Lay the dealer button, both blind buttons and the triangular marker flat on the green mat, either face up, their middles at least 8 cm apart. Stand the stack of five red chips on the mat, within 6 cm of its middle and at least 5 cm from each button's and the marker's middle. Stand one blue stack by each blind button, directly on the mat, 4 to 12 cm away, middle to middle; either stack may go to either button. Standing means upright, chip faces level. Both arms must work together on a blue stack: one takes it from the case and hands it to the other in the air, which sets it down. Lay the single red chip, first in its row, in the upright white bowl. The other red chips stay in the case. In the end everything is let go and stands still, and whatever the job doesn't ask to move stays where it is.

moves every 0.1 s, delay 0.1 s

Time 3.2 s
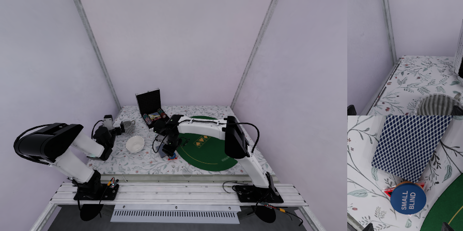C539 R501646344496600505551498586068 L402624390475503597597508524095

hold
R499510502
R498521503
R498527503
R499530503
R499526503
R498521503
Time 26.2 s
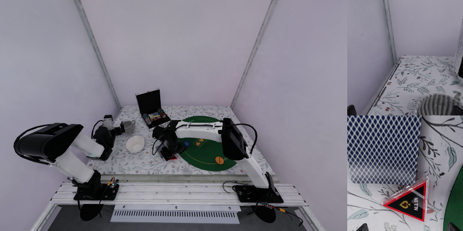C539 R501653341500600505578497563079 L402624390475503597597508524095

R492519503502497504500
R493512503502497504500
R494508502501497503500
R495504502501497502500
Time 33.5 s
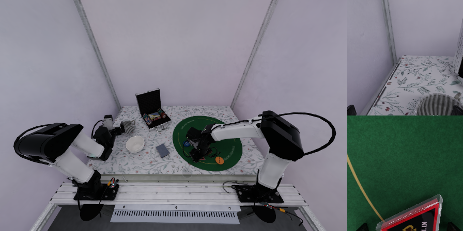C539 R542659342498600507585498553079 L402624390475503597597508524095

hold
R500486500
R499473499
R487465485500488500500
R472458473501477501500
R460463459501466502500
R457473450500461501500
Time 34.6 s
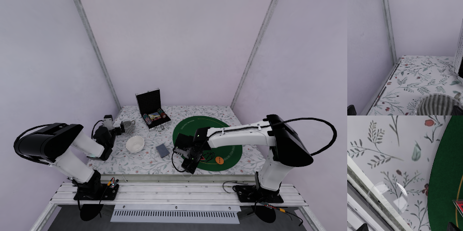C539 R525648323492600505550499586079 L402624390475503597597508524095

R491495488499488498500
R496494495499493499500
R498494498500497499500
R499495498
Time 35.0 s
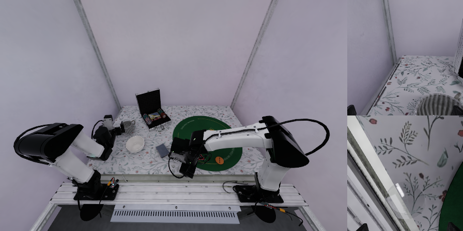C539 R522648320493600504539499592079 L402624390475503597597508524095

R498495499
R498495498
R498495498
R499497499
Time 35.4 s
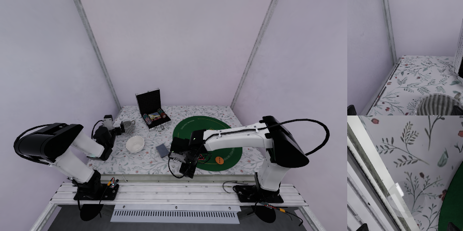C539 R522647320493600504538499592079 L402624390475503597597508524095

hold
hold
hold
hold
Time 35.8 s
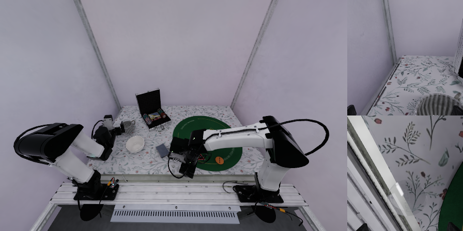C539 R522646319494600504538499593079 L402624390475503597597508524095

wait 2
R500513501
R500527501
R500534501
R502536501
R499528502
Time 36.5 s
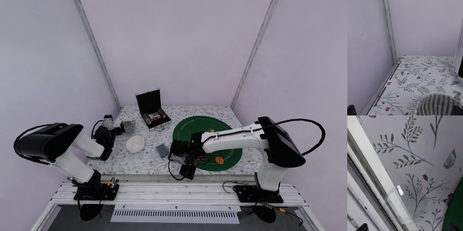C539 R523652319496600503538499593079 L402624390475503597597508524095

R496521502501500503500
R496514502501500503500
R498510502
R500507501
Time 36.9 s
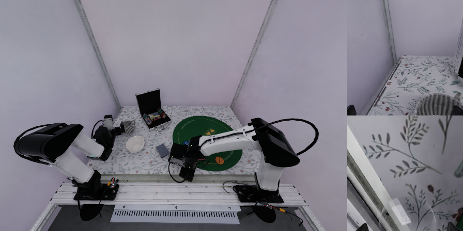C539 R522657319495600504538499593079 L402624390475503597597508524095

R501506501
R502506500
R502506500
R502505500
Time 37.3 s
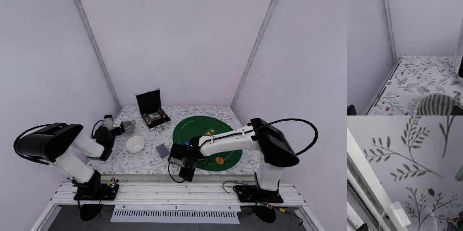C539 R522658319494600504538499593079 L402624390475503597597508524095

R500502501
hold
hold
hold
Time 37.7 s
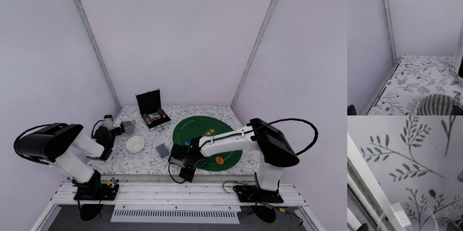C539 R522659319494600504538499593079 L402624390475503597597508524095

hold
hold
R501501500500500500465
R501501500500500500465
R501500500500500500476
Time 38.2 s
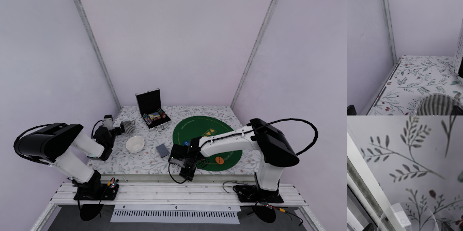C539 R522659319494600504538499593062 L402624390475503597597508524095

R501500499500500500488
R501500500500500500488
R501500500500500500488
R505488502
R508476503
R511469503
R512462504
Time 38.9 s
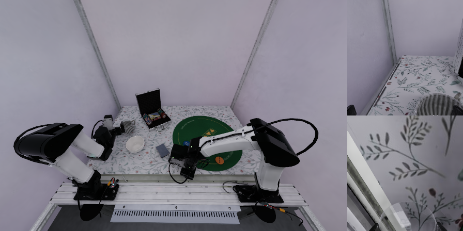C539 R523658319495600504537499593056 L402624390475503597597508524095

R507466505
R503474505
R499481504
R498485503
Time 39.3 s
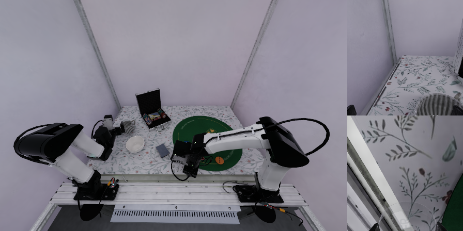C539 R526653320495600504537498593056 L402624390475503597597508524095

R497485503
R496484504
R496486504
R497488503
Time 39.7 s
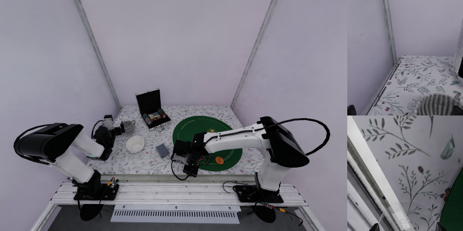C539 R526651320496600504537498593056 L402624390475503597597508524095

R499494501
hold
R500502499
R499502499
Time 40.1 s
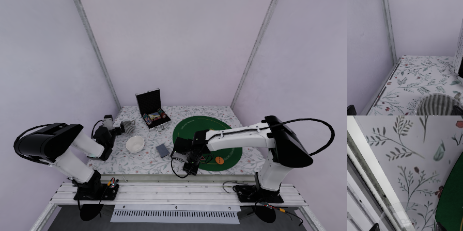C539 R525649321494600504537498593056 L402624390475503597597508524095

R499502500
R499502500
R499502500
R499502500
R499502499
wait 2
R513502506500503500490
R526502512500507500490
R548502522500512500490
R565500529500516500490
R572497533501518502490
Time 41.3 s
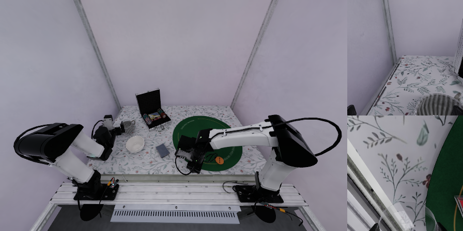C539 R534650324496600504544499590056 L402624390475503597597508524095

R572497534501518502490
R573500533501518501490
R573502532500517501490
R574504530500516500490
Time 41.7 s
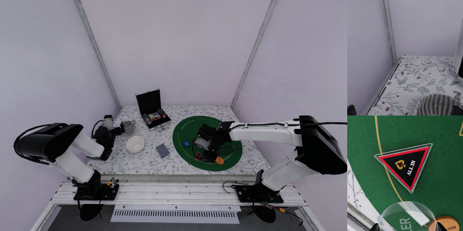C539 R557648337495600506564498577056 L402624390475503597597508524095

R575504528499515500490
R574505527499514500490
R574505525499514500490
R564511519498511499490
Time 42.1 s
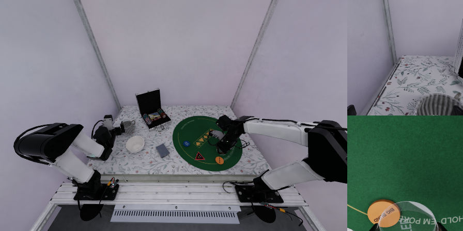C539 R580647349496600508581498559056 L402624390475503597597508524095

R554517515498508500490
R530526507498502500490
R513533502
R501531497499497501490
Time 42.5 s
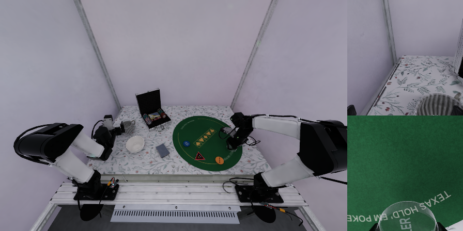C539 R597650355498600508588498548056 L402624390475503597597508524095

R498526498500497501490
R498517500
R498512500
R498509498
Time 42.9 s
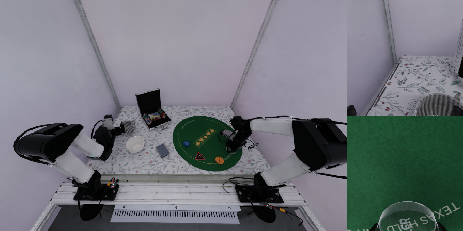C539 R597656355498600507587498550056 L402624390475503597597508524095

R498508496
R499507495
R499504496
R499502498
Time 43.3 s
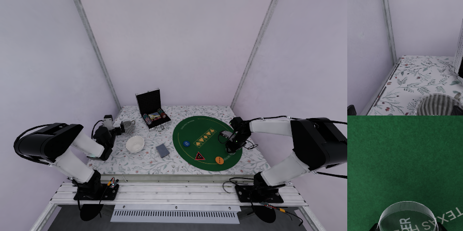C539 R597658354498600507587498550056 L402624390475503597597508524095

hold
hold
R499500499500500500524
R499500499500500500524
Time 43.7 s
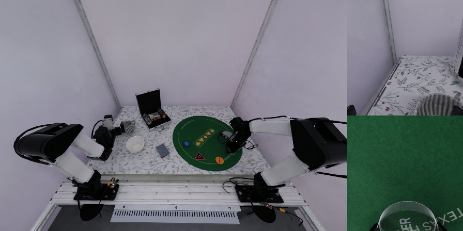C539 R597658354497600507586499550058 L402624390475503597597508524095

R499500499500500500520
hold
hold
hold
R501486501 L514502507498499497460
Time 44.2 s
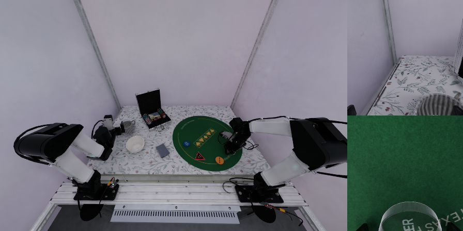C539 R597658354497600507586499551079 L402624390475503597597508524095

R501473501 L529503514496497495460
R501456501 L552506525492495490466
R500443502 L562509533488491487491
R501448499 L564517536484486485494
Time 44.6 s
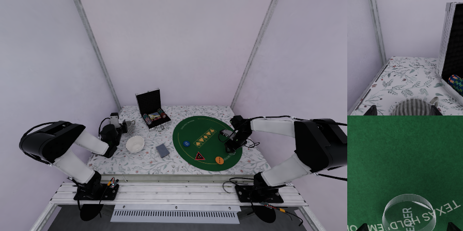C539 R597652355497600508586498551079 L415622395479504598598503520051

R502460493497501500500 L562525534480483485500
R503478488495501499500 L560531531478482486500
R503488489494501499500 L559533529477482486500
R502492492496500500500 L558534527478483488500
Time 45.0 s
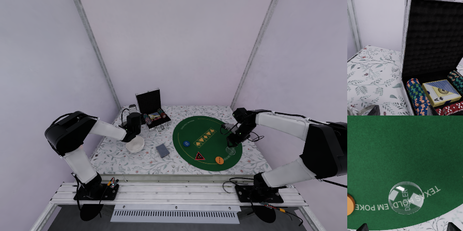C539 R596642356497600509586498551079 L442622409476520595596489526047

R502492496 L558536525478484489500
R502493499 L557542523479485490500
R501493500 L557545521480486491500
R501493501 L550545517482487494500
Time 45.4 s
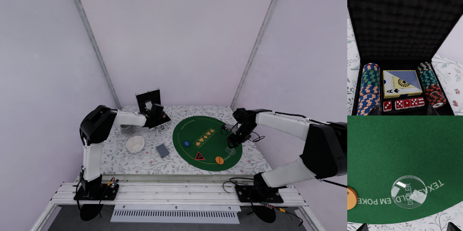C539 R597641354497600506586500551079 L467628422473538589590477537047

R501496500 L543543513483488496500
R501498500 L528536505486490498500
L517528501488491500500
L502520494490494502500
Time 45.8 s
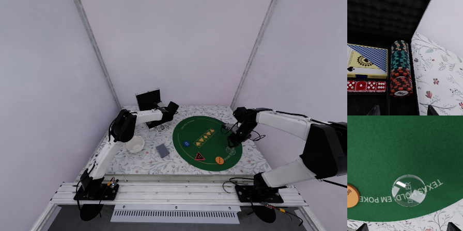C539 R596640354497600506586500551079 L484637431471550582584473546047

L496512492492495503500
L491509490494497504500
L493505493496498503500
L495505495497498503500
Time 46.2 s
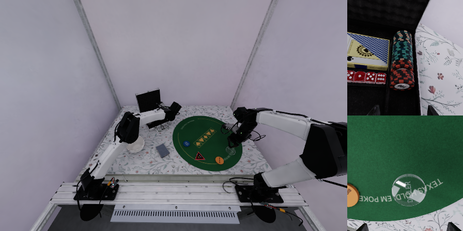C539 R597640354497600506586500551079 L485640431468554578583475551047

L495504495497499503500
L496503496498499503500
L498502497
L499502499
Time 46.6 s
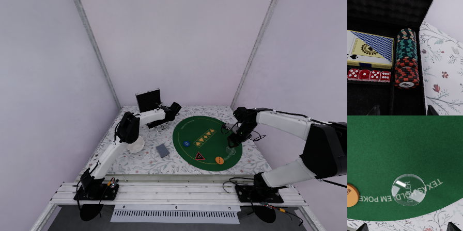C539 R597640354497600506586500551079 L484641429467555576583478552047

hold
hold
hold
L499498501
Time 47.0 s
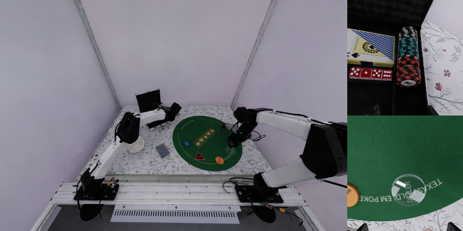C539 R597640354497600506586500551079 L484642429467556576583479552047

L499497501
L499497501
L499497501
L500498501
L500498501
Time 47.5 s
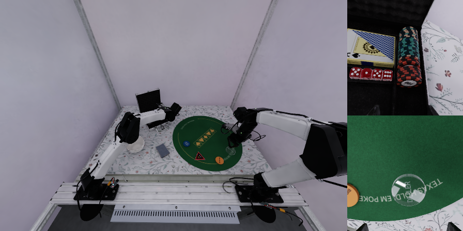C539 R597640354497600506586500551079 L484642429466556576583479552047

L500498501
hold
L499501510
L497504520
L496507528
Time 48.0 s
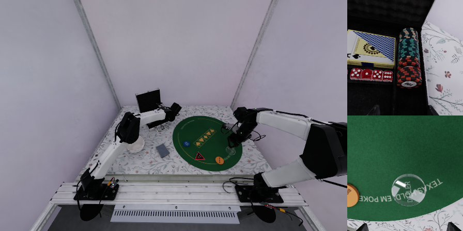C539 R597640354497600506586500551079 L485641430466555576583478552047

L493513531
L488518526497501502500
L488520518495502502500
L492520508494502502500
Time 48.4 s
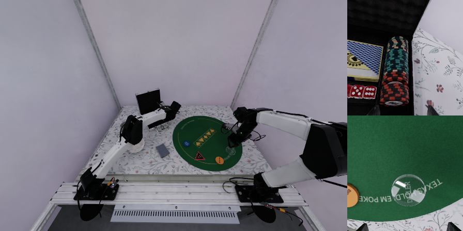C539 R597640354497600506586500551079 L484643438466552578582475552047

L498517504495503501500
L500517503496503500500
L499520502496503500500
L499518502496503499500
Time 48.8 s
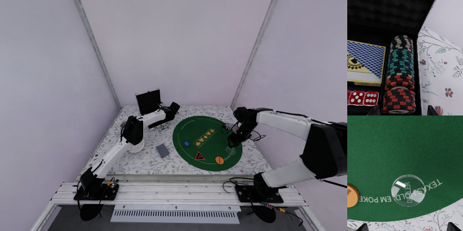C539 R597640354497600506586500551079 L483646440465553578582477553047

L498518501496503500500
L499514501496503500500
L499511502496502499500
L499508502497502499500
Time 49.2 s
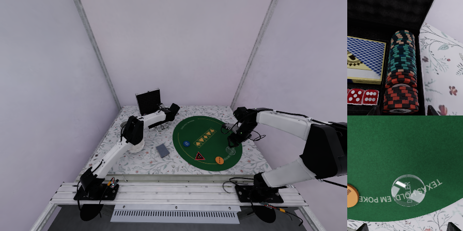C539 R597640354497600506586500551079 L483649439465553577582478552047

L499507502497502499500
L498507502497502499500
L498506501
L498505501
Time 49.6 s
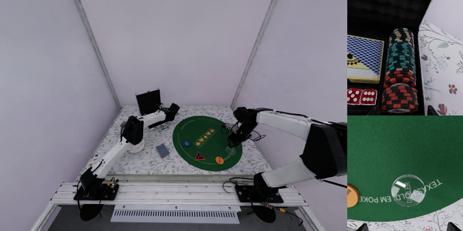C539 R597640354497600506586500551079 L483650440467554577583478552047

L499503499
hold
L501501499
L501501498
